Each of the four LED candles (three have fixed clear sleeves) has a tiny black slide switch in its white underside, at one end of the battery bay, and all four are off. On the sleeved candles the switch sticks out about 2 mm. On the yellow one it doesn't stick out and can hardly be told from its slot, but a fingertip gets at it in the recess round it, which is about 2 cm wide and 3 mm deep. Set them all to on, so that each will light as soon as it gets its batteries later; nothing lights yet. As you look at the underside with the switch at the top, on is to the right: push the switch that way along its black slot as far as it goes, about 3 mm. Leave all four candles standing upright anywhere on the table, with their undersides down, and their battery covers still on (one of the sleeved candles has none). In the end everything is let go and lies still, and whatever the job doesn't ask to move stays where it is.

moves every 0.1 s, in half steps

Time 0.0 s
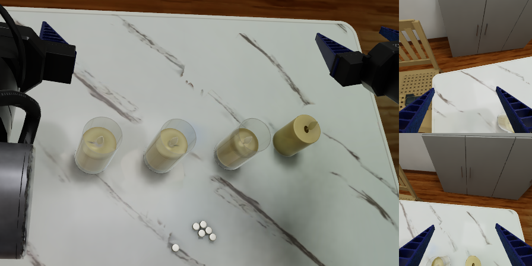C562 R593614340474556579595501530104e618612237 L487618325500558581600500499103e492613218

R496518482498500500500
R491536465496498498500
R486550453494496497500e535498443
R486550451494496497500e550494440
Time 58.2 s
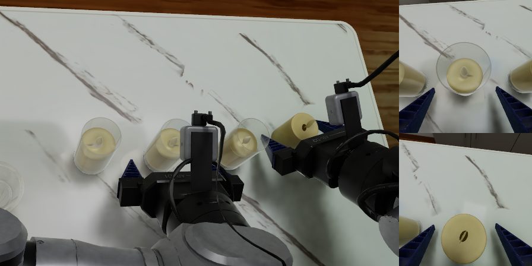C562 R600670328473571565592500538103e649602228 L547670309491571570599500512102e492600255

R505482488 L494506526
R503490490 L494504518
R503490492 L497502512
R503490492 L497502510
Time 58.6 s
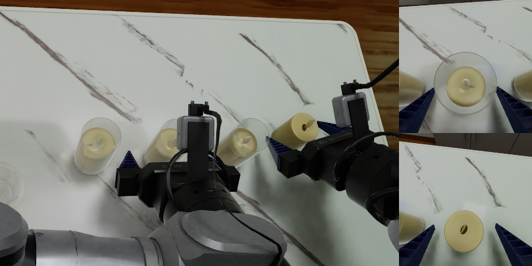C562 R601667327473571565592500538103e650601226 L547671312491570570599500513102e492600256

R503490492 L497502510
R503492492 L497502510
R503490492 L497502510
R503490492 L499500510
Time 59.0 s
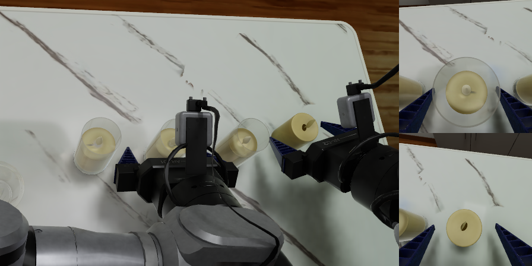C562 R601665326473571565592500538103e651601225 L546672313491570570599501513102e492600256

R503494494 L499500506
R502500496
hold
hold
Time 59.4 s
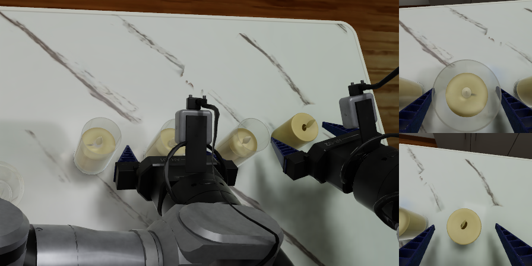C562 R601665325473571565592500538103e651600225 L546672314491570570599501513102e492599256

R500490496 L500498502500500500460
R501480494 L500498502500500500460
R501466494 L500500500500500500460
R501460492 L500500500500500500460
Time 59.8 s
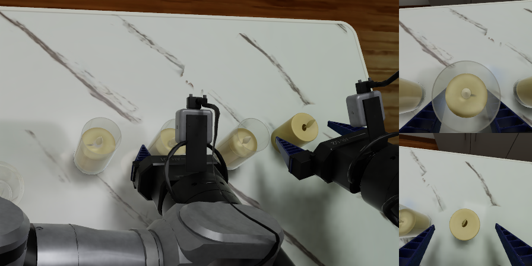C562 R602660324473571565593500538103e653599224 L546671314491570570599501513054e492599256

R501456494495504506500 L500500500500500500460
R499456494491508511500 L500500500500500500460
R496454496487512515500 L500492500500500500460
R492454497482514518500 L500484500500500500460
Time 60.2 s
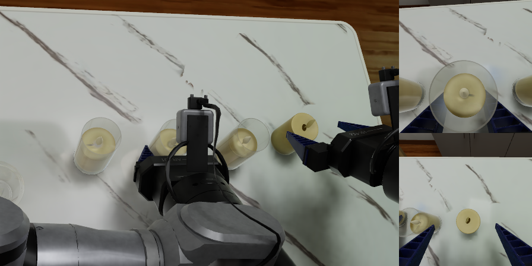C562 R601652322471574560594513531103e655597226 L547671314491571570599500512051e491599257

R492454499482514520500 L498474502495496491490
R492454499482514520500 L498468502489494485490
R488456497482516520500 L497464506486490477490
R486456499482516520500 L500464504482488472490
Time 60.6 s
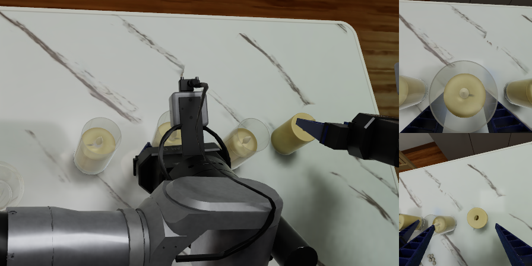C562 R599643321465578553594531516103e656597232 L546665313496578563598490518051e486597258

R482458498482516522500 L497464506481486470490
R480458500482516520500 L500466504481486470490
R478460498482514520500 L497466506481486470490
R474460500482514522500 L495466506481486470490
